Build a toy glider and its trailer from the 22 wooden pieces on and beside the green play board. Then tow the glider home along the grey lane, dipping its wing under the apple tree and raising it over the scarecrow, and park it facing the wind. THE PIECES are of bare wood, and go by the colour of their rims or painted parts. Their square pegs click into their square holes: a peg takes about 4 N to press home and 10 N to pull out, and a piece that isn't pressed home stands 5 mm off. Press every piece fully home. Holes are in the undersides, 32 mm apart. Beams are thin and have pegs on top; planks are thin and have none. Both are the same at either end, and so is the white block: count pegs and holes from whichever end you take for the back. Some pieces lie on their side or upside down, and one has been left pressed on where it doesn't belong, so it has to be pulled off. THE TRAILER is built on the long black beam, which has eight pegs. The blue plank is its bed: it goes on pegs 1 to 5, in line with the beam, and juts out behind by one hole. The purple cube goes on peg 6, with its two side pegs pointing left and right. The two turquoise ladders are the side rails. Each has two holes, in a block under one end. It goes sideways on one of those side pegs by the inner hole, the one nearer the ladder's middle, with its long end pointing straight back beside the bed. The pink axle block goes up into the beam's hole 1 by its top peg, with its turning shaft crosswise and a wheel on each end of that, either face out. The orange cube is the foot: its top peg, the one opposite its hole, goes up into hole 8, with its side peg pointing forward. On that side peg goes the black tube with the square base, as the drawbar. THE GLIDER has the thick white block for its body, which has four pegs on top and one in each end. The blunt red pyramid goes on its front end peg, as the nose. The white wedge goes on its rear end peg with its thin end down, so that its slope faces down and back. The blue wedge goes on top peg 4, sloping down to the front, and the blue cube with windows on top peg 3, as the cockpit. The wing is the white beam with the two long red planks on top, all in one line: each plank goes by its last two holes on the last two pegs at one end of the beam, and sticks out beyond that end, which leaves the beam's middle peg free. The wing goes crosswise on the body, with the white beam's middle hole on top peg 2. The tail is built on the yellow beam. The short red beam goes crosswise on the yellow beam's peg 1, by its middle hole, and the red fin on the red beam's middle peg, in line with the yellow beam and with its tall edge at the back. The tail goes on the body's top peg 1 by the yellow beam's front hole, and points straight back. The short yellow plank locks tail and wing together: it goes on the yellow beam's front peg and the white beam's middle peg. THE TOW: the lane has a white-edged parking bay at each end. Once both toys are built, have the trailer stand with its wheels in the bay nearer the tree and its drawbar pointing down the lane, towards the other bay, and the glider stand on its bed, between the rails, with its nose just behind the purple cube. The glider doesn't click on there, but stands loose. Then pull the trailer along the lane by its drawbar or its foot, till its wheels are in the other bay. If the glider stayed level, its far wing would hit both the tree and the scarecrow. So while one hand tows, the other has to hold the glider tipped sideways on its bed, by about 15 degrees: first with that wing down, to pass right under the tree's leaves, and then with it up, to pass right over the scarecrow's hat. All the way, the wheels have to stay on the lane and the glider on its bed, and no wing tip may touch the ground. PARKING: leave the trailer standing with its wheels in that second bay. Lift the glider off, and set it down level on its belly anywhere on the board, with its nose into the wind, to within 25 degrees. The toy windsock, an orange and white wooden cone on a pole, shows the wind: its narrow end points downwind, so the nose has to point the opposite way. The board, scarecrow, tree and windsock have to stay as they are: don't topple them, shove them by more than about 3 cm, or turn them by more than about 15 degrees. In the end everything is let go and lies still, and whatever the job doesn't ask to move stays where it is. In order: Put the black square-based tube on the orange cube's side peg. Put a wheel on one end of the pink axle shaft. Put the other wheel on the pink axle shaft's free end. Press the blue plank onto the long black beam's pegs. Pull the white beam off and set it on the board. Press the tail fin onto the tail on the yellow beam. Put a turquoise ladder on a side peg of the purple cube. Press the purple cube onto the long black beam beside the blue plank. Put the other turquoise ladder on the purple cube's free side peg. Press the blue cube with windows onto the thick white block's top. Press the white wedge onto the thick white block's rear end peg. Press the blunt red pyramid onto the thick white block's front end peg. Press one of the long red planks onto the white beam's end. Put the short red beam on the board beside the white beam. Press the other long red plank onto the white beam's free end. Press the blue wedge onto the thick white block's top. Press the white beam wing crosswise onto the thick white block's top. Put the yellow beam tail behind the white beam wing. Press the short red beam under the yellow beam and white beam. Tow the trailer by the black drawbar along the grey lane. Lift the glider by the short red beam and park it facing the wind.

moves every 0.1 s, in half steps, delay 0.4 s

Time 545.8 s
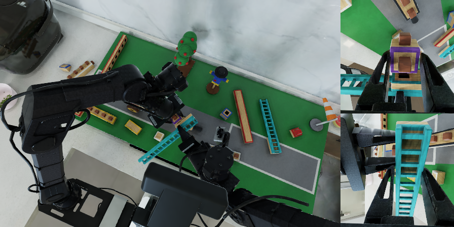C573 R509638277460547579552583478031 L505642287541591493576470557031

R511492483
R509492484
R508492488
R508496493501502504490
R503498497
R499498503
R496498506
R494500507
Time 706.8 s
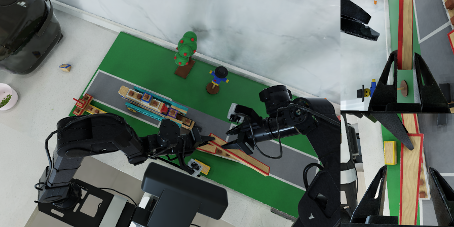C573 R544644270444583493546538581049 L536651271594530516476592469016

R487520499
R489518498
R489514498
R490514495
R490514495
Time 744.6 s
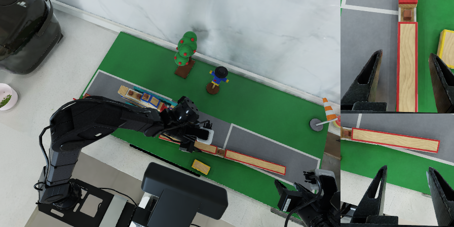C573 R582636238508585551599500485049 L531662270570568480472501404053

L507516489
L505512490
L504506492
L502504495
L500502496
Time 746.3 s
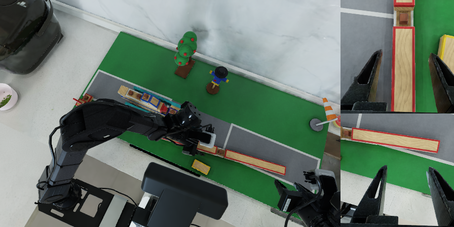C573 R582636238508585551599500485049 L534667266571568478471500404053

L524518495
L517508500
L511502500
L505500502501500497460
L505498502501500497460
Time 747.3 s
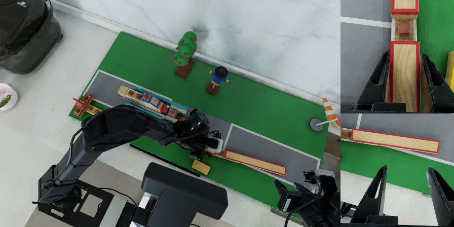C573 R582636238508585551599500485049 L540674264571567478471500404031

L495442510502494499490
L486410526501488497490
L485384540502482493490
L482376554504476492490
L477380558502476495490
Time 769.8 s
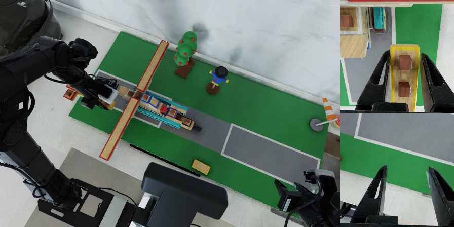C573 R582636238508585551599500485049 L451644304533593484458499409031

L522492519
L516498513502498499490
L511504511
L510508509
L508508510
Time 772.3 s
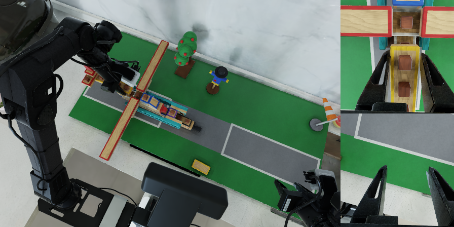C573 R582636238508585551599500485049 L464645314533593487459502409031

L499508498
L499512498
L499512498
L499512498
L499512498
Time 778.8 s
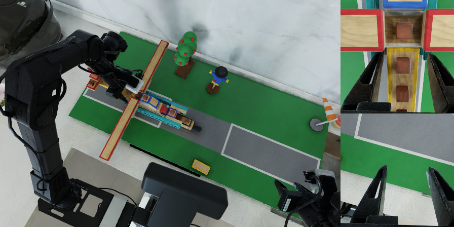C573 R582636238508585551599500485049 L464654312531594485458499409049

L484446508
L492436501
L502436489
L524452467
L544468452
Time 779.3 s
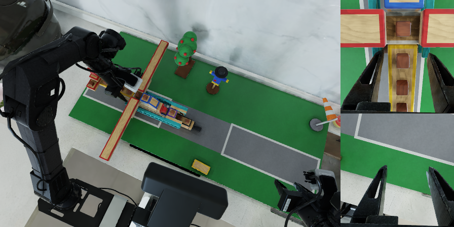C573 R582636238508585551599500485049 L463647313532593485459500409049

L546482446499506498500
L546494446499506498500
L550500445
L554502439497506499500
L552504440497506499500
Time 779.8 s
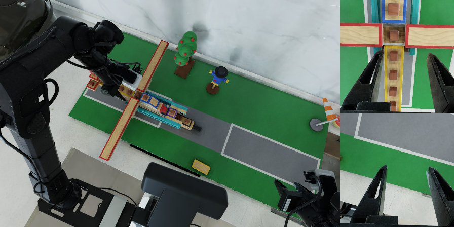C573 R582636238508585551599500485049 L468638306533593486460501409049

L553510442499506498500
L552512440499506498500
L552514440497506499505
L552518440497506499505
L553520442
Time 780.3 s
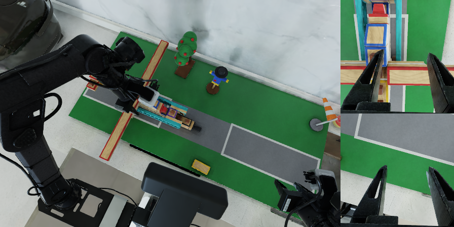C573 R582636238508585551599500485049 L482639292534593485459500409049

L551522442
L551526442499506498500
L549528443497506499500
L547532444
L550534445
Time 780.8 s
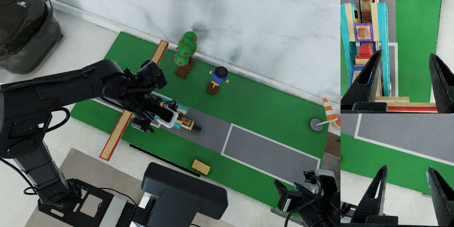C573 R582636238508585551599500485049 L493642281535592485458501409053

L549536443498504501500
L548538446
L547540448500506500500
L545542449
L542542452
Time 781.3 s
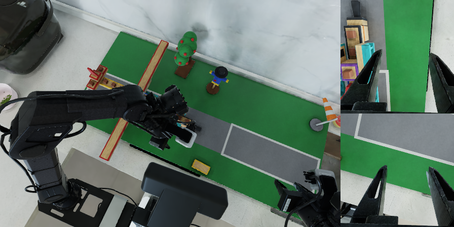C573 R582636238508585551599500485049 L505649269536592483456500410053

L534540460498502501500
L528534466
L522530473
L516520479
L511518483
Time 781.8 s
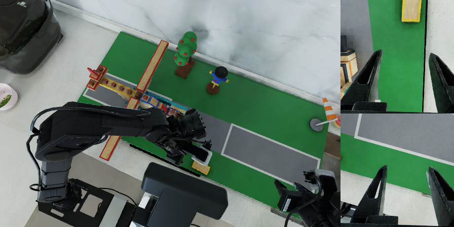C573 R582636238508585551599500485049 L517659258536592482455500411053

L510516488
L508516486
L506516487
L506514487500504500500
L506514487
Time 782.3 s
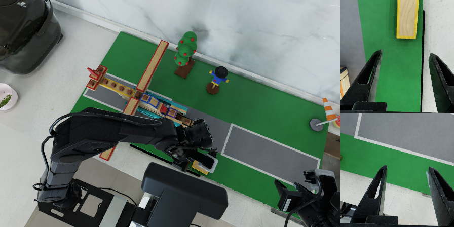C573 R582636238508585551599500485049 L520663255536592482455500411053

L508516486
L504512488
L501506491
L500502494
L500500494
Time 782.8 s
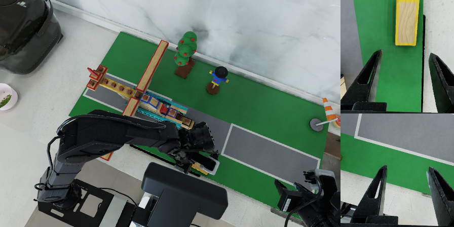C573 R582636238508585551599500485049 L522666254536591482454500411053

L502500493
L502500493
L500500496
hold
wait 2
L505516496
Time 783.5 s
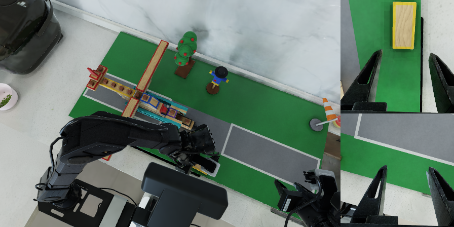C573 R582636238508585551599500485049 L522667253536592481454500411053

L510530492498502501500
L510542492
L511546494
L509538496
L507530497
L506518498
L504510499
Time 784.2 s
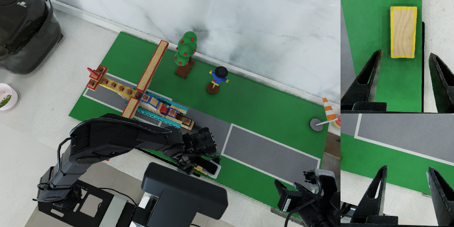C573 R582636238508585551599500485049 L524673251535592481453500412053

L501504502500500500460
L501500502500500500460
L501500502500500500461
L499500503500500500470
L499502503500500500470
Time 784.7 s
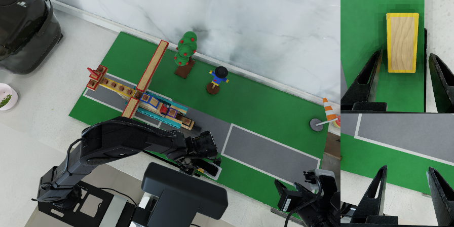C573 R582636238508585551599500485049 L526678250535592481452500412040

L501500502500500500470
L493474505
L486450509
L458430520500498500490
L439418531
L422422538503498501490
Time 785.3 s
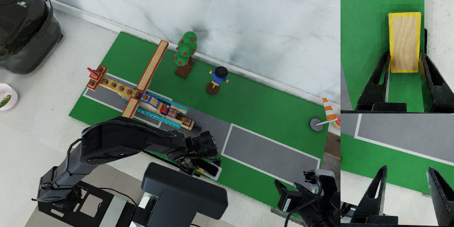C573 R582636238508585551599500485049 L525677250534592481452499412031

L415432540
L415436542501496504490
L414436545
L418438550
L418440554499496503490
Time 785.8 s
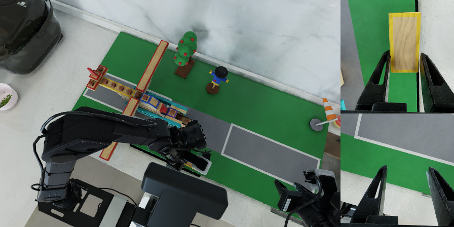C573 R582636238508585551599500485049 L511660256533592481452500412031

L430450552
L444456551
L452462548
L451466551502494499490
L452468554502494499490
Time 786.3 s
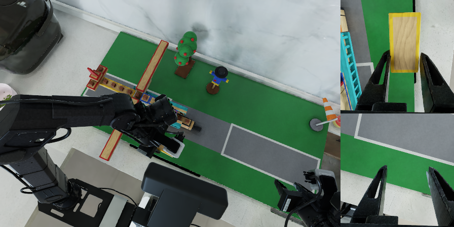C573 R582636238508585551599500485049 L490647267530593481453497412031

L455468555502494499490
L459472560502492499490
L460476564502494499490
L463480565502494499490
L468488570502494499490
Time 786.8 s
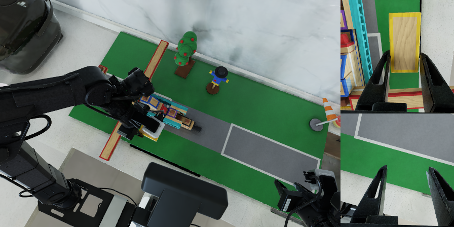C573 R582636238508585551599500485049 L479639279530593481454497411031

L470494573502494499490
L472496574502492499490
L478500568502492499490
L488504558
L490508547
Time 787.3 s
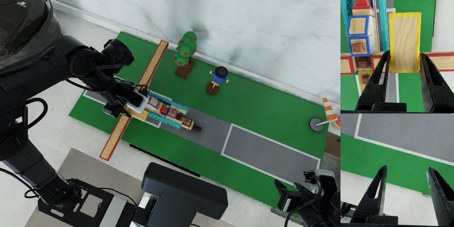C573 R582636238508585551599500485049 L470635295532593483456499410031

L493506539
L492504531501496497490
L496500518
L496506512
L498508511
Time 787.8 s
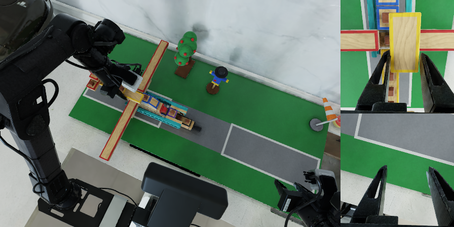C573 R582636238508585551599500485049 L467636308533593485458500409031

L496510512
L495514510
L495514510
L495512508
L496508506
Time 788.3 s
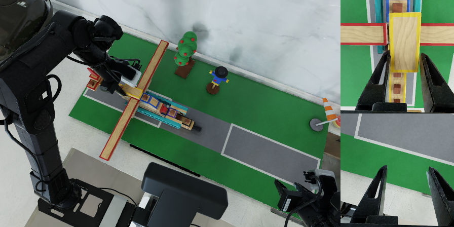C573 R582636238508585551599500485049 L466637310534593485459500409031

L497504503
hold
hold
hold
hold
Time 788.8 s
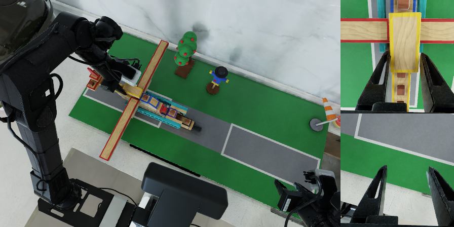C573 R582636238508585551599500485049 L465639312534593486459501409031

hold
L496504501501502502490
L493508505501504504490
L495514504
L498516501
L497514499
L497510499
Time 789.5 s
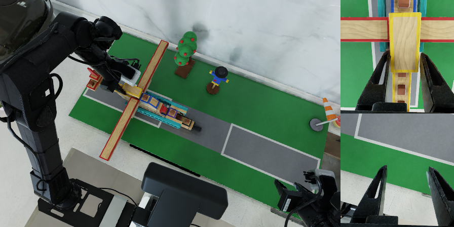C573 R582636238508585551599500485049 L465640312534593486458501409031

L498510501
L500510500
L500508500
L500506500
L501506497
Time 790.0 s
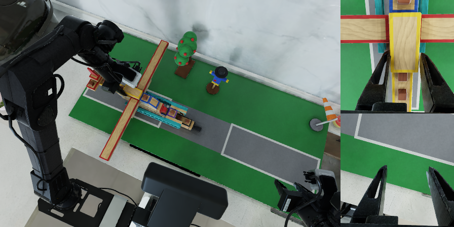C573 R582636238508585551599500485049 L465644313533593485458500409031

L499506498
hold
hold
hold
hold
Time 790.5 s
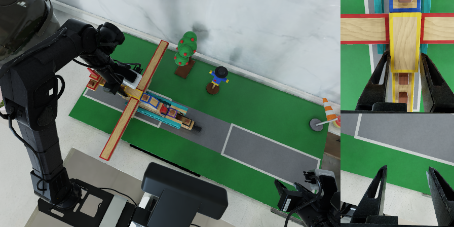C573 R582636238508585551599500485049 L465646313533593485458500409031

L499508498
L497514499499500503490
L495516498
L495520498496500506490
L493524498494500507490
L494524500496500506490
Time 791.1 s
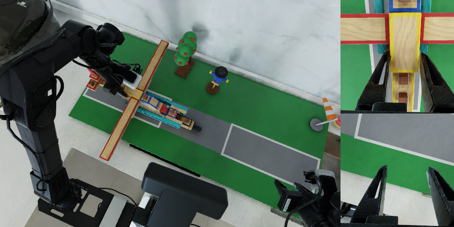C573 R582636238508585551599500485049 L465646313533593486458501409031

L493526498496500506490
L490528497494500507490
L490524497494500507490
L493520498494500507490
L493522498496500506490
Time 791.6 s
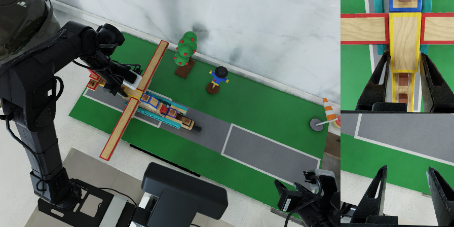C573 R582636238508585551599500485049 L465647313533593486458501409031

L493522498496500506490
L493522498494500507490
L492522496494500507490
L493520498496500506490
L493520498496500506490
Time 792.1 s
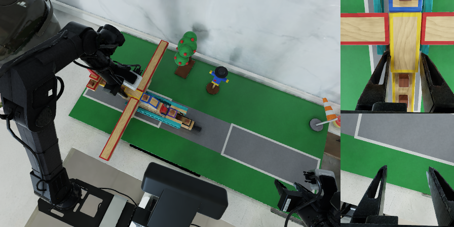C573 R582636238508585551599500485049 L465647313533593486458501409031

L493522498496500506490
L493522498496500506490
L492522496494500507490
L492522496494500507490
L493522498496500506490
L497510499497500503490
L503498497500500500490
L504500499500500500519
L502500499500500500519
L500502500500500500516
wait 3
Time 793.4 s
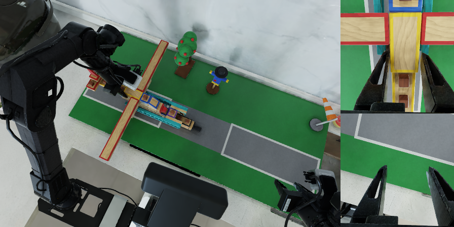C573 R582636238508585552599500485049 L465647313533594486458501409046

hold
R485510512500490500500 L494476500499500498500
R471520524503480501500 L486452503498500494500
R456530536503470503500 L490434491493498481500
R449536540501466504500 L496430478489496472500
R466526528501476502500 L496454482493498481500
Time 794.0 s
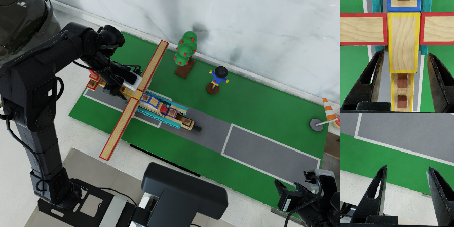C573 R580636240506584554599500489049 L464646312533593484457499410049

R464524529501476504500 L500466487492498479500
R455526538504468505500 L506468483486500469500
R447532546504462505500 L509484490484498468506
R450534542503462503500 L512500498484496468506
R450530542503462503505 L519526506484498468500
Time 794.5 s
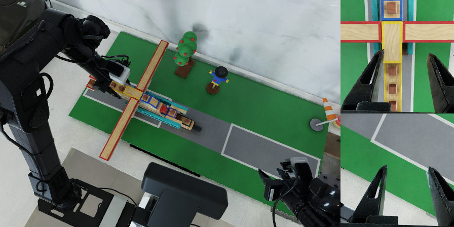C573 R572640248494582556600501510049 L464633308549584478458501409049

R450528544504462505505 L523544515482498470500
R451524546506462504500 L525550514485500476500
R451526546506464504500 L524548512489500481500
R449526547506464504500 L515526505494500489500
R448528549506462504500 L504510500
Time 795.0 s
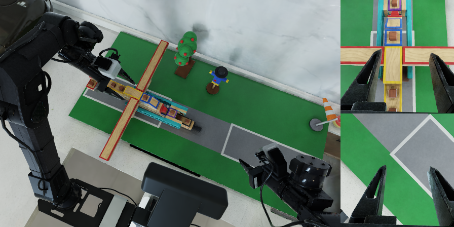C573 R560647259471579554590503543053 L469633308572561468459502409054

R448530549506464504500
R448532549504464505500
R464522530501478502500
R464524530503480501500
R453526535505472502500
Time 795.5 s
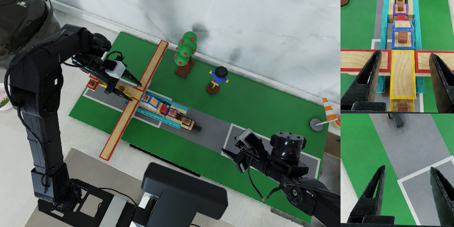C573 R547653270452575547571502570053 L472640309577553465459499409054

R455530534503476503500
R459532528501482502500
R461528527501484502500
R462526525501484504500
R468526518501486502500
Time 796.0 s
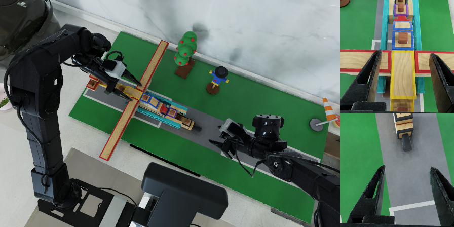C573 R537659279442572537554501584053 L472640309577553465459500409054

R477518513501492502500
R481514511501494502500
R483512511
R484514508502496499500
R485512506
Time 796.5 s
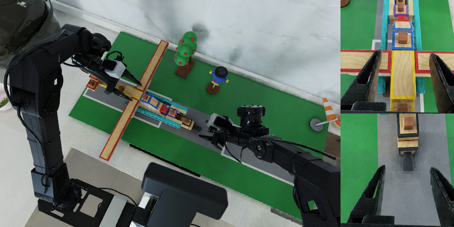C573 R530664284437571531545500589053 L472640309577553465459500409054

R488512507500496500500
R488512507
R488512507500496500500
R491508504
R494504502
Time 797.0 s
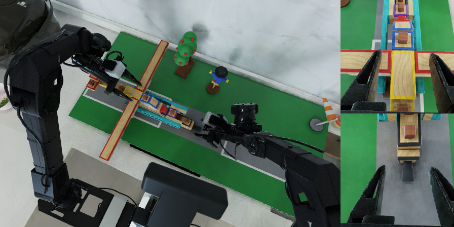C573 R527666286436570531542499591053 L472640309577553465459500409054

R497502499
R497502499
R497504499
R497504497
R497502499
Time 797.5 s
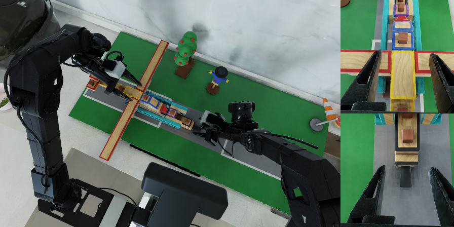C573 R525668287435570529541499591053 L472640310577553466460500409054

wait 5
R489510506 L511506496
R481522511501502502500 L522514490503500501500
R473530514 L532520482
R473532514 L533522479
R475526514 L528520483
R480520510 L520516486
R488512507 L514510491
R493506505 L508506493
R498502505502502499460 L503504497501500502460
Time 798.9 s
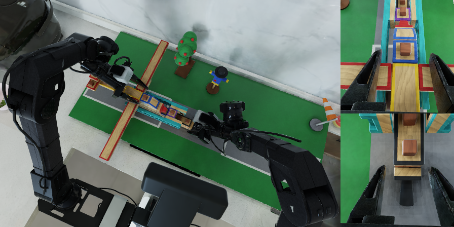C573 R520674290435570530541499591053 L478644307578553467460501408054

R499500503502502499460 L501502497501500502460
R500500500500502500461 L502500499501500502460
R503500501500502500470 L501500497501502502470
R503500501500502500470 L501500497500502500470
R501500502500502500470 L502502499500500500470
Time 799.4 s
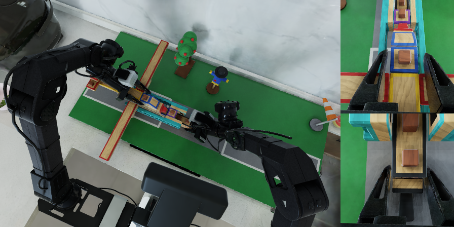C573 R518675291435569530541498591031 L480646306577554467460501408031

R503496501499502498490 L501498502
R503490501497502497490 L499496503499500496490
R509490496496502495490 L504496500496500495490
R518490496498500494490 L511494500496500495490
R526492490 L524494502486500503490
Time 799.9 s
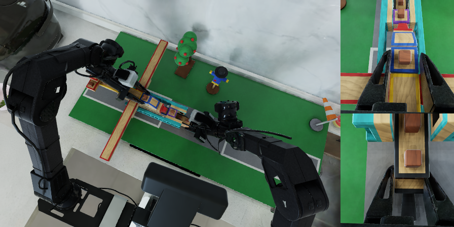C573 R518675291435569531541498591031 L480646306577554467460501409031

R529494487 L534496500479500508490
R525496493 L528494500487500505490
R521494494 L522498502487500505490
R519494493 L521500505483500506490
R519496493 L523498504484500504490
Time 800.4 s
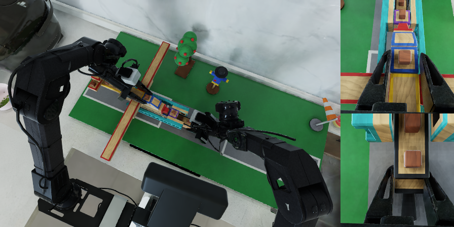C573 R521675289437572529541499591031 L484645306576552462460492409031

R514496497 L515498505489500504490
R514494497 L514498503493500503490
R516494496 L515498501494500502490
R518494496 L516500498494500500490
R518494496 L517500500494500500490
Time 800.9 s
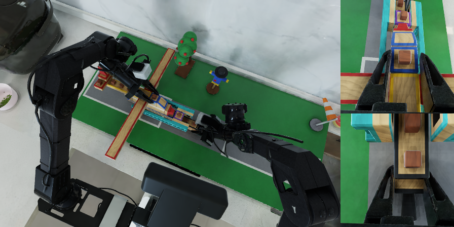C573 R524675287437572529541499591031 L488645306573552456461479410031

R512494498 L511498500
R508494499 L505498502
R504494500
R504494500
R504494500
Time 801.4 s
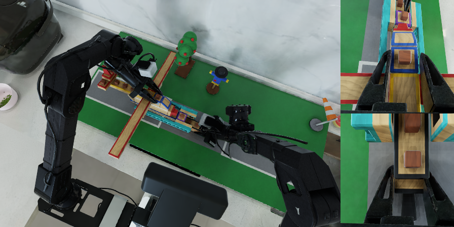C573 R527675286437572529541499591031 L491645306572551453461474412031

R504494500
R503496501
hold
hold
hold
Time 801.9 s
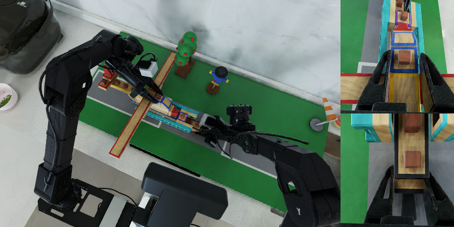C573 R528674286437572529541499591031 L492645306572550453461473412031

R519498493 L517498494
R535498485 L535498485
R553500476 L553498476
R560500471 L560496471
R563498470 L561498469
R563498470 L561498469
